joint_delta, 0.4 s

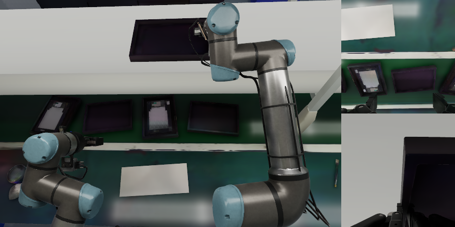R joints 98 -71 43 -106 -96 6, 716 -96 653, 71 0 -71, 0 100 0, 11. L joints 73 -127 112 -104 -82 -14, 375 372 437, 49 1 -87, 0 100 1, 87. Camera 2 3 1223, 53 6 -84, 3 -100 -5

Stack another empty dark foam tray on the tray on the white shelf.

R473437527535519481522 L664652583213431626447
